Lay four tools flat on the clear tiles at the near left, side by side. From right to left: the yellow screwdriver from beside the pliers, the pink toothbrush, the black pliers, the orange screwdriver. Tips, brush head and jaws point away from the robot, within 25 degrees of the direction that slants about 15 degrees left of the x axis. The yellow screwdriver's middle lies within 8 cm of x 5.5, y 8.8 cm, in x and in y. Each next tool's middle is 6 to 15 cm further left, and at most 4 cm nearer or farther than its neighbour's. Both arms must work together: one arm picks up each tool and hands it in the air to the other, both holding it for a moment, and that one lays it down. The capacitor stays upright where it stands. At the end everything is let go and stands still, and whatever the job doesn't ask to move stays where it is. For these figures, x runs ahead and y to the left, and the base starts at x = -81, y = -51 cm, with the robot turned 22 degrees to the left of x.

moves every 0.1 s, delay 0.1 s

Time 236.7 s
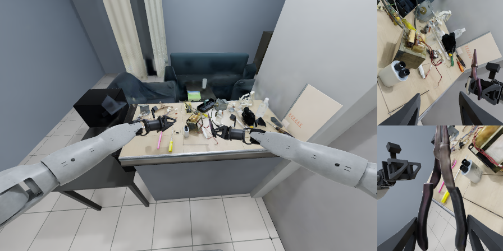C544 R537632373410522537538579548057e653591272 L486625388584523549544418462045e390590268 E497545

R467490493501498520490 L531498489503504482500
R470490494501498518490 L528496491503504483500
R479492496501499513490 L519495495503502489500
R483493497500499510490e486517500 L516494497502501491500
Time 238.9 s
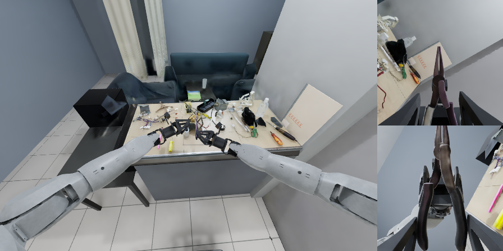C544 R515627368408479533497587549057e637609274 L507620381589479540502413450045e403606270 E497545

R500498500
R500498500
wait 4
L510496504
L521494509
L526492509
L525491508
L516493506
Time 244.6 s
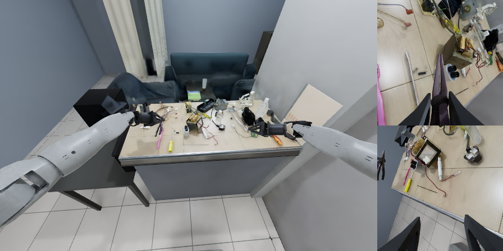C544 R593632377426550544566567534051e669579253 L462634400565557551574437476021e391589271 E497545

R528498506500502492500 L481500508499498508490
R530496507500503492500 L484501507499498508490
R533499505499502490500 L482505507497498510490e500486508
R540500506498502489500 L477509508496498512490e501485510
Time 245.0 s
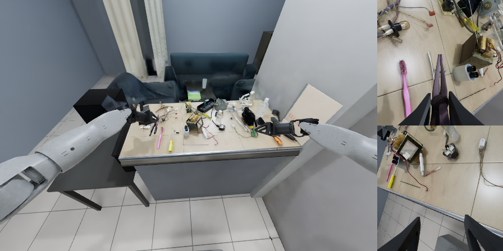C544 R604634378434560545575559531051e670577252 L454637403555566551583447481021e391586272 E497545

R529498506499502493500 L482500508498498508490
R530499506499503492500 L487499509500498508490
R532501504498502490500 L490509506498498510490
R538501506498502488500 L488518505497498512490
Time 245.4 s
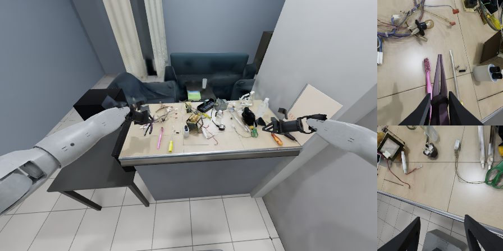C544 R617634380443569545582550528051e671574252 L445640405543575550589458486021e391583274 E497545

R527499506500502492500 L493514503498499508490e504491509
R526503506499502492500 L494516503498499508490e505491510
R530510505498502490500 L492516506498497511490
R535513507498503488500 L492516508498497512490
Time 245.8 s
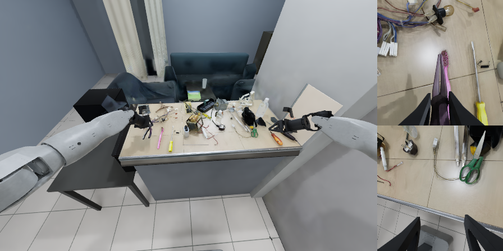C544 R629636382453576545588539525051e671573252 L441650405531582547595470490021e394582277 E497545

R530517509499503489500 L497522504497498512490
R524523509498502489500 L498526502496498512490
R522527508498502488500e493501514 L497527502496498512490
R520529508498502489500e493502515 L497523502497499510490
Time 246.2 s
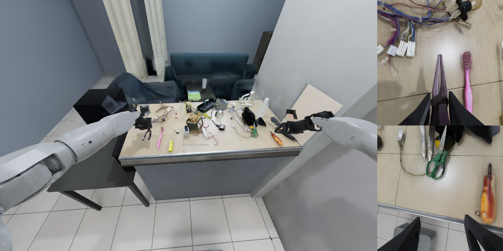C544 R642644384469584544595524521051e670574255 L438658407515588545599486495021e398583281 E497545

R519522511499502490500 L497518501498499508490e511497511
R518516514500502491500 L497514501498499506490e508494509
R511513510500501493500 L497505504499499505490
R507514506499501494500 L498497507501499503490
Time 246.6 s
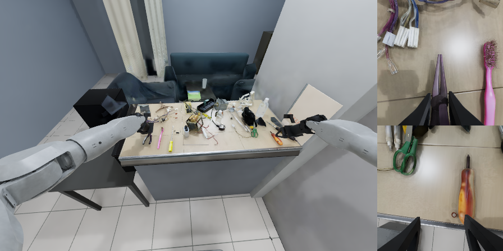C544 R650654387481589543598512518051e667576259 L436667405505591541600495497021e402584285 E497545

R507514504499501495500 L500497505500500502490
R507512504499501496500 L500500502500500502490
R506509503500500497500 L499501501
R505508503500500497500e498495506 L499501501500500502490
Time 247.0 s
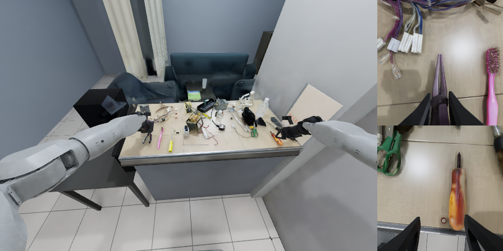C544 R653659388487590542598506516051e665577262 L436667407503591542600497498021e404584286 E497545

R504506503500500497500e498494506 L499501501
R503502505
R502496509502500498500
R503500506501501497500
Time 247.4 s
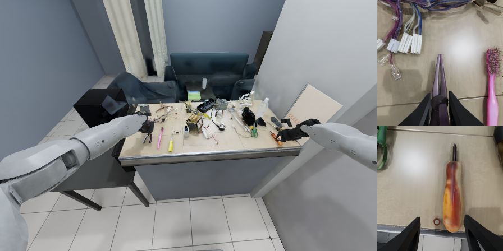C544 R655663388491591541599503516051e665577263 L436667407503591542600498498021e404584286 E497545

R502502503
R499502502
R498501501
hold
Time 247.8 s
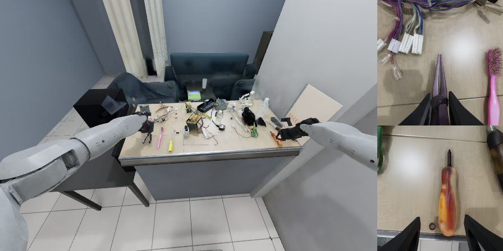C544 R656663389493591541599501515051e664577264 L436667407502591542600499498021e404584286 E497545

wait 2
R503510503 L500504500
R507521505500502500500 L500509499
R507525503 L501510499
R502525500 L502510499
R499517499 L502507500
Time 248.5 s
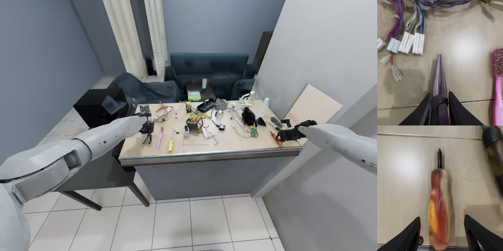C544 R659669391494591542599500513051e661580267 L435670407501591542600500498021e405585286 E497545

R499509500 L501504501
R500505499 L502502501
R501504500 L501501501
R501504500
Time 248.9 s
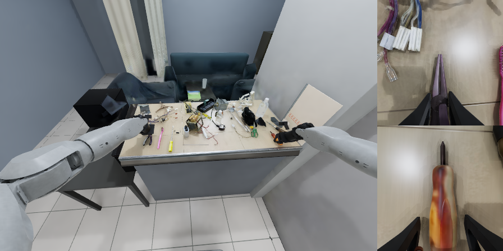C544 R658673391494591542599500513051e660582268 L435672407501591542600500498021e406586287 E497545

R499503499 L501501500
R498502499499500500460e500495503 L501501501500500500518
R499502499499500500460e500495502 L501500501500500500518
R500498501500500500462 L502499501500500500516
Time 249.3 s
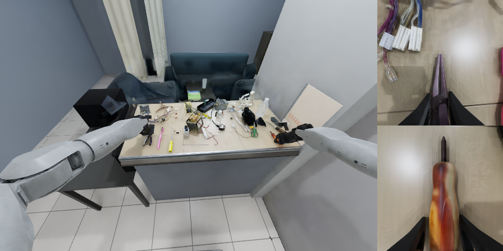C544 R658674391493591541599501513035e660582268 L435673407501591542600500499028e406586287 E497545

R502500500500500499470 L502499500
R501500499500500500470 L502499500
R501499499500500500470
hold
R499487499 L501487500
R497475499500500501490 L501475500500501499500
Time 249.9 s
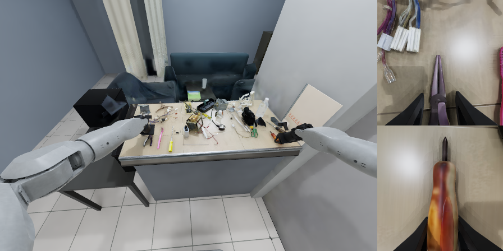C544 R658674391494591541599501514031e660581268 L436673407501591542600500498036e406586287 E497545

R489463498501499505490 L505466499502501495511
R485455499503499508490 L503461500504501492511
R475452494504498512490 L502464496504501489507
R468454490503497515490 L505467493504502486500
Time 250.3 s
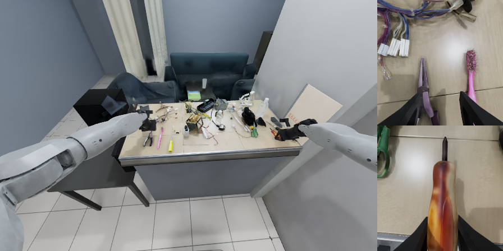C544 R652662389487590542599508515031e664577265 L441661407509589544600492495046e402582285 E497545

R462455486503496517490 L510467492505502484500
R461454487503497517490 L511468492505503484500
R456457488504496517490 L511468492505503484500
R454462490504496517490 L510468491505503484500
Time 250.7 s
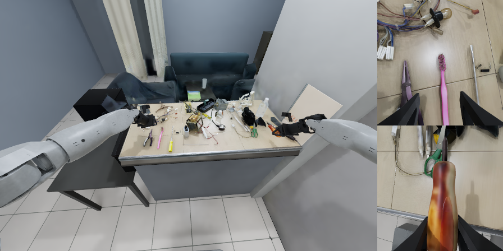C544 R636646385465583544594529520031e669572258 L447647405530582549595471490046e394579279 E497545

R456475492503496515490 L510475491504502486500
R460484494503497513490 L509482492503501488500
R463491494502497512490 L511487492503501489500
R474495495501498508490 L508493493502501493500e494495494
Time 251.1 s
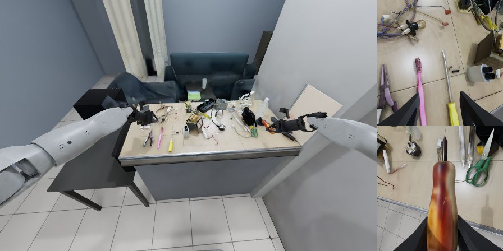C544 R620637382448573545585546525031e671570255 L452637403547571552587454485046e389578274 E497545

R474495497501498507490 L508495493502501494500e495496495
R468493498502498509490 L511493493503502492500
R459492497503497511490 L516486494504502489500
R467495497502497509490 L510494494502501493500
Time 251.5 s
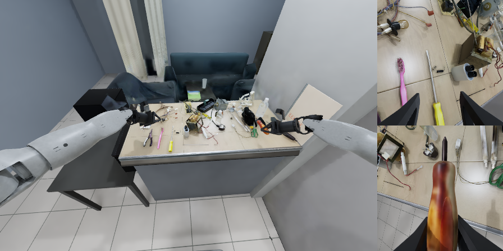C544 R611635381440566545580554527031e671571254 L457634400556563554581445480046e387578272 E497545

R467497497501497509490 L511500492501501493500
R466495498502498510490 L515499491502501491500
R459493497503498512490 L519498489503502489500
R468495496502497509490 L513499491502502493500
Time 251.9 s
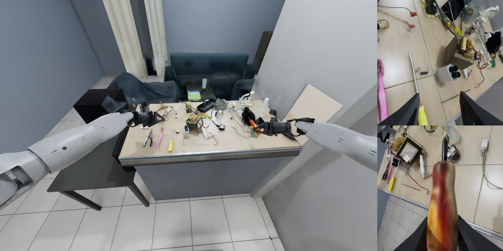C544 R599634380431557545572562530031e669573256 L464632398564554555573436477046e387580270 E497545

R467495496501497509490 L512499492501501493500
R465494497502498510490 L515496492502501491500
R459492497502497512490 L519494491503502489500
R468495496501497508490 L513500491502501493500
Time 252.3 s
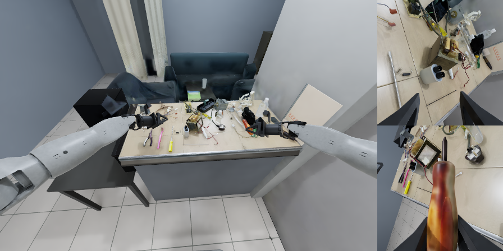C544 R587633379424547545563570534031e668576258 L470630395571544555565429472046e387582269 E497545

R468496496501497508490 L513501491502501493500e502512494
R465493497503498510490 L517497491502502491500e503514494
R460492497503498512490 L521498490503502489500
R469495496501497509490 L514504491501501494500
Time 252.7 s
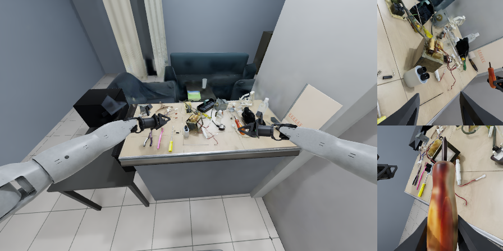C544 R575631378418537544554576537031e665580261 L475627393577533555555423468046e387586267 E497545

R466495495501496509490 L517503490501502493500
R465493497502498510490 L520497490502502491500
R460492497502498512490e486521507 L522494491503502489500
R469494496501497509490e489518505 L516498492502502492500
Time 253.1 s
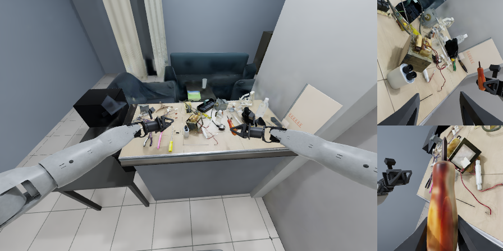C544 R563630377413526542544581540031e662584264 L482627389581522554546419465046e388590266 E497545

R466499493501497509490 L516500492502502493500
R465500493501497510490 L518498491502502491500
R461495495502497512490 L521495491503502489500e510520496
R469494497502498509490 L518498492502501492500e509518496
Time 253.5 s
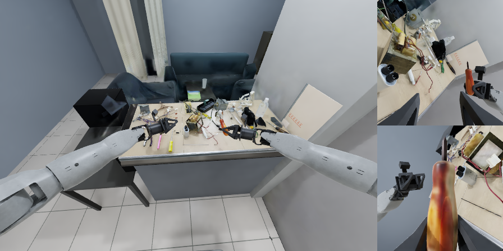C544 R550629375409514539532585543031e657591266 L488625387584510553535415461046e390593266 E497545

R468493497502498509490 L518503490501501493500
R466492497502498510490 L520504487501503492500
R462492497502498512490 L521498489503503489500
R469495497501498509490e482520505 L516498493502502492500
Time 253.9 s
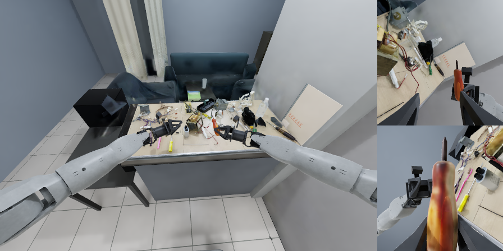C544 R539628374407503538521587545031e651597269 L495624383586499550524413456046e393599265 E497545

R469495495501497509490e480522505 L516499494501501493500
R471496495501497509490 L514497494502501493500e511516497
R472499496501498508490 L514495494502501492500e512518496
R477496498501499507490 L513502493501501494500
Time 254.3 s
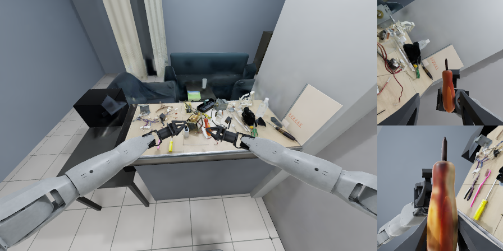C544 R527627373407492535510588547031e644604272 L501621381586487549514413453046e397604265 E497545

R480494497502498506490 L513506492500501495500
R485494498502499505490 L509502495501501496500
R488495500501500504490 L506500497501501497500
R489494500501499504490 L505500498501500497500
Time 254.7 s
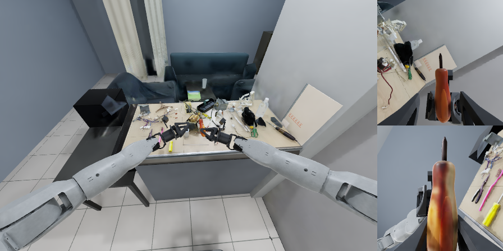C544 R520626372407486533504588548031e639607274 L506622379586481547507413452046e400608265 E497545

R490495499501499504490 L505499498
R492496500501500504490 L504500498500500498500
R493496499501500503490 L504500498500501498500
R493496499501499503490 L504499498500501497500
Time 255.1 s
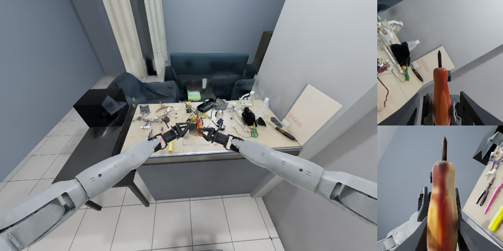C544 R517626372407482532500587549031e637609275 L507622378586478547505413451046e401609265 E497545

R493495500501499503490 L504499498
R495495500e494506499 L502500498
R497495500e497505498 Le502505497
R499497499 Le502504497
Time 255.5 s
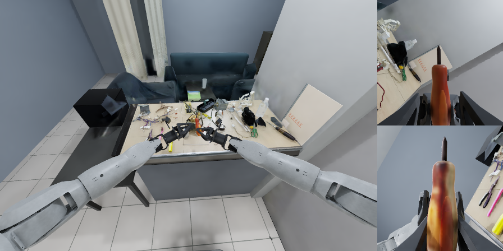C544 R515625372408479532498587550031e635611275 L508622378586476546503413451046e402610265 E497545

hold
L501503499
hold
hold
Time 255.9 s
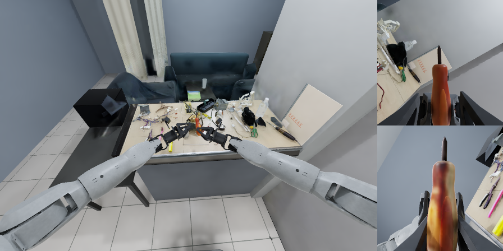C544 R515625372408479532498587550031e635611275 L508622378585476546502413451046e402611264 E497545

hold
hold
L510495508
L520491515
L524489516
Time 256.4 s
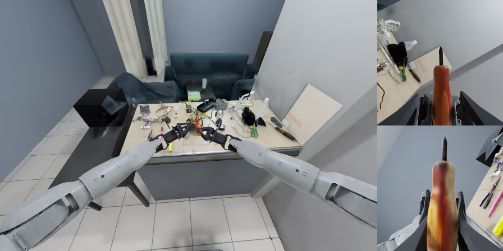C544 R515625372408479532498587550031e635611275 L510622379585477547503413452046e404611265 E497545

L523486513
L515491509
L508496507
L503498503501500500460
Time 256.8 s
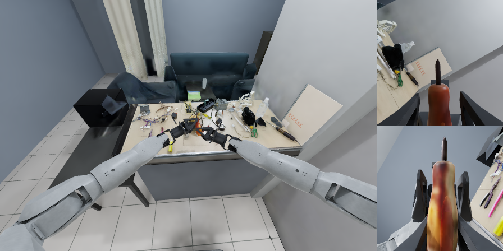C544 R515625372408479532497587550031e635611275 L518618383586476546501413451046e410612270 E497545

L500499502501500500460e503503499
L498500502500499500466
L499499501500499500476
L499499501500499500476
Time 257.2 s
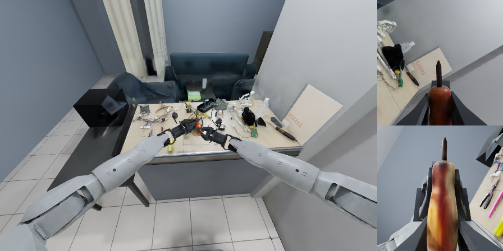C544 R515624372408479532498587550031e635611275 L518618384586476545502413450024e411613271 E497545

L499499501500499500476
L499499501
L499499501
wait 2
R500499500500500500522
R500500500500500500522
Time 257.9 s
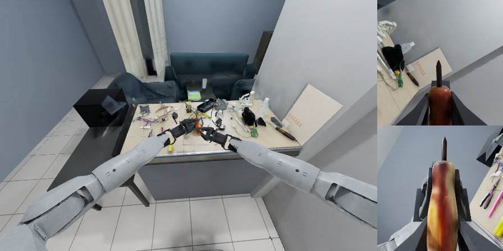C544 R515624372408479532497587550031e635611275 L518618384586476546502413450024e411613270 E497545

R500500500500500500520
L500498498
L500498499
hold
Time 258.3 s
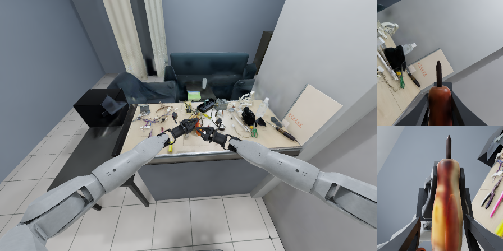C544 R515624372408478531497587550050e635611275 L518619384585476547503413451024e411613270 E497545

hold
R512502498500501498500 L489502497500500502490
R523503495500501496500 L477505496499500504490
R530504495501502492500 L466507499497499508490
